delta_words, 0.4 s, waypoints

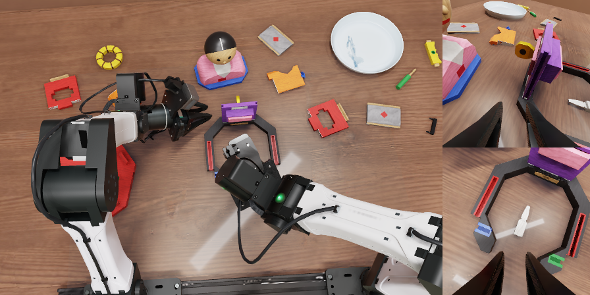R 37 783 212, -19 84 51, 89 -7 45, 23. L -52 800 365, 88 38 27, 34 -14 -93, 25. Camera 850, -2 94 33, 100 2 0

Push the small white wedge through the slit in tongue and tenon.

R left 9 down 1 near 3 tipaway 11 cw 19 tipleft 8 close 1 L right 11 up 7 away 3 tipaway 11 cw 16 tipright 6 open 1
